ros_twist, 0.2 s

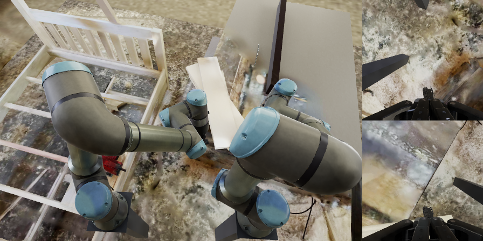R 400 -341 64, 1 9 -100, -98 -21 -2, 0. L 323 -86 36, -13 -15 -98, 93 34 -17, 0. Camera -153 -3 987, 53 2 -85, 4 -100 0

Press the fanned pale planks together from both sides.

right_twist: {linear: {x: 0.024, y: 0.008, z: -0.017}, angular: {x: 0.03, y: -0.08, z: 0.34}}
right_gripper: {position: 0.000}
left_twist: {linear: {x: 0.001, y: -0.003, z: -0.017}, angular: {x: 0.00, y: 0.00, z: 0.00}}
left_gripper: {position: 0.000}
